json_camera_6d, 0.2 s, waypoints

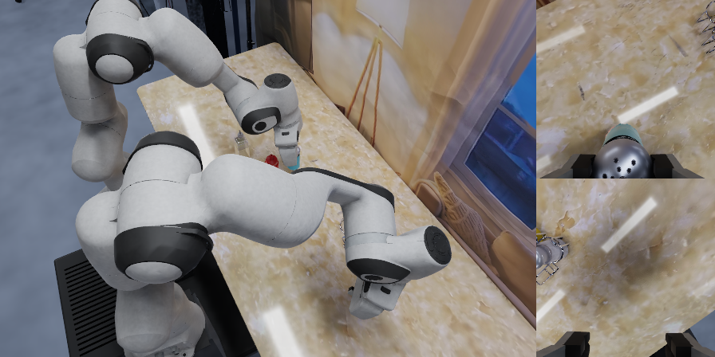R 211 239 885, -31 44 85, -36 77 -53, 52. L 84 -93 1189, 21 58 79, -8 81 -58, 37. Camera 1082, -1 -57 -82
{"right": {"position": [0.211, 0.239, 0.885], "rotation": [0.881, 0.466, 0.079, -0.360, 0.769, -0.528], "gripper": 0.052}, "left": {"position": [0.084, -0.093, 1.189], "rotation": [0.974, -0.059, -0.220, -0.081, 0.813, -0.577], "gripper": 0.037}}

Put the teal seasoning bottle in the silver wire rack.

{"right": {"position": [0.195, 0.254, 0.874], "rotation": [0.890, 0.450, 0.075, -0.344, 0.770, -0.538], "gripper": 0.052}, "left": {"position": [0.102, -0.069, 1.172], "rotation": [0.975, -0.057, -0.215, -0.079, 0.814, -0.575], "gripper": 0.026}}
